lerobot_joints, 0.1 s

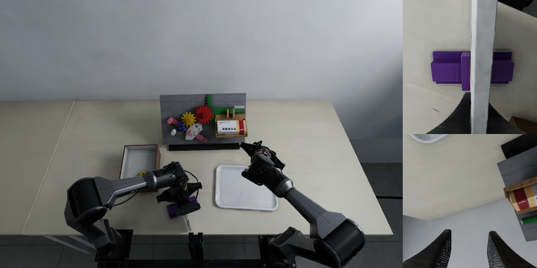R joints 44 72 -49 -46 51 -90, 307 -239 230, 69 -21 -70, 44 88 17, 37. L joints -61 94 -59 0 60 101, 150 58 113, 0 0 -100, -37 93 0, 6. Camera -168 -41 1030, 56 3 -83, 4 -100 -1
{"right_j1.pos": 43.6, "right_j2.pos": 72.1, "right_j3.pos": -48.5, "right_j4.pos": -46.0, "right_j5.pos": 51.4, "right_j6.pos": -90.1, "right_grip.pos": 38, "left_j1.pos": -61.2, "left_j2.pos": 94.0, "left_j3.pos": -58.9, "left_j4.pos": -0.4, "left_j5.pos": 59.5, "left_j6.pos": 100.8, "left_grip.pos": 6}

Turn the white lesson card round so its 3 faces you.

{"right_j1.pos": 43.6, "right_j2.pos": 72.1, "right_j3.pos": -48.5, "right_j4.pos": -46.0, "right_j5.pos": 51.4, "right_j6.pos": -90.1, "right_grip.pos": 39, "left_j1.pos": -61.2, "left_j2.pos": 93.8, "left_j3.pos": -59.0, "left_j4.pos": -0.4, "left_j5.pos": 59.7, "left_j6.pos": 100.7, "left_grip.pos": 44}
